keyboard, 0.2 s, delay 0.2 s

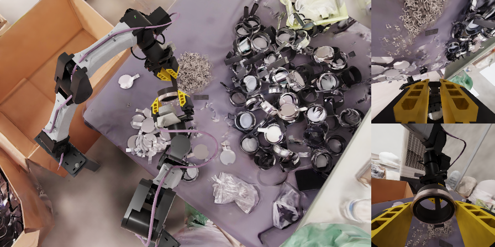R -49 1027 346, -25 -7 97, 91 -35 21, 70. L -42 1066 434, 53 68 -50, 83 -53 17, 17. Camera 1240, 0 97 25, 100 0 0

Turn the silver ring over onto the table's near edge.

R> x41 L> z35
